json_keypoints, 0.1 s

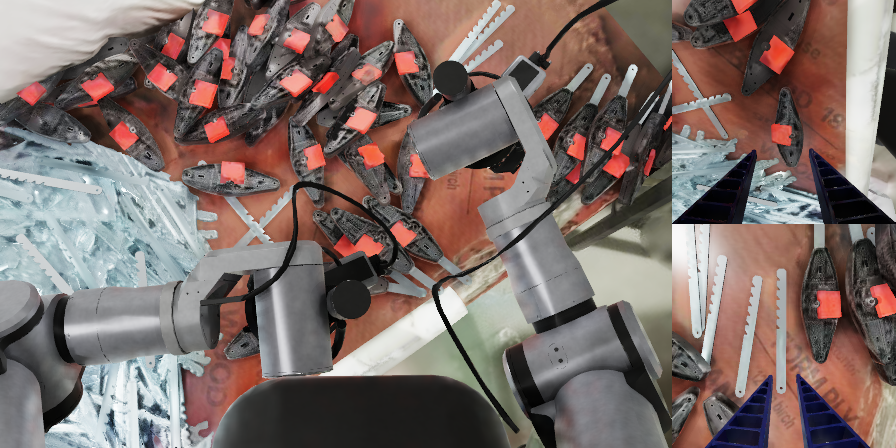R 482 -223 45, 30 -25 -92, -66 -75 -1, 26. L 247 50 93, 9 4 -100, -90 -42 -10, 53. Camera 138 -14 1155, 21 -1 -98, -2 -100 0
{"right": {"points": [446.1, -193.7, 155.4, 497.3, -206.1, 45.2, 467.3, -240.7, 44.6]}, "left": {"points": [235.9, 44.3, 212.9, 213.6, 34.1, 89.8, 279.7, 65.1, 97.1]}}

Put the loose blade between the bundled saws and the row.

{"right": {"points": [453.2, -190.2, 153.4, 502.6, -203.8, 42.6, 472.7, -237.2, 42.5]}, "left": {"points": [236.1, 44.4, 212.8, 213.1, 33.9, 89.7, 280.0, 65.4, 97.0]}}
